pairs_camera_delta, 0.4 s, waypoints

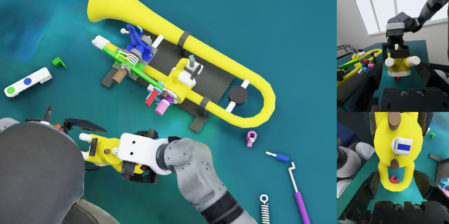R -79 90 875, -69 6 72, 17 -96 24, 67. L -136 72 831, 99 16 -3, -17 96 -22, 67. Camera 949, 0 -36 -93

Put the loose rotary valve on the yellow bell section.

R: position x=+0 y=+0 z=+0 grip=-19 | L: position x=+1 y=+3 z=+3 rotation rx=-0.1 ry=+0.6 rz=-0.3 grip=-1
